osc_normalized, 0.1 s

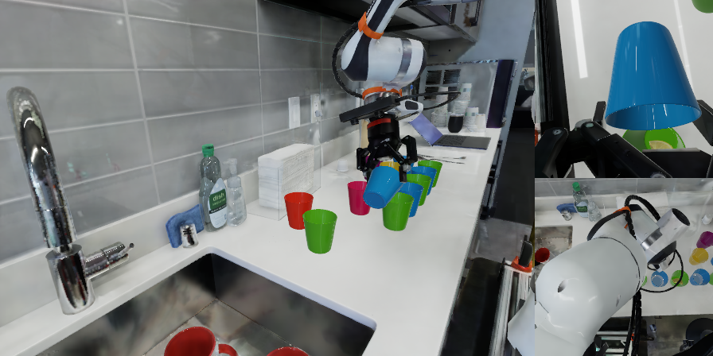R 330 -205 132, -29 44 -85, 93 -8 -35, 78. Camera 103 470 375, 63 -71 -31, -75 -66 -4

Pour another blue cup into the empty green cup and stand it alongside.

[0.000, 0.034, -0.011, -0.218, -0.007, 0.000, 0.15]
